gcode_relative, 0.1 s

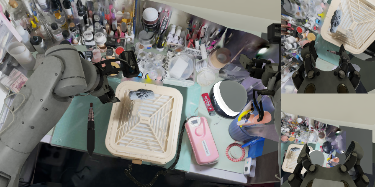R 556 -257 319, 78 10 -62, 12 -99 -1, 121. L 477 124 154, 20 -32 -92, -91 -41 -6, 71. Camera 197 3 1027, 30 4 -95, 14 -99 0

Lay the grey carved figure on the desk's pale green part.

T2 G91 G1 X1.0 Y-5.0 Z-0.4 A0.5 B0.1 C-1.2 S68.7
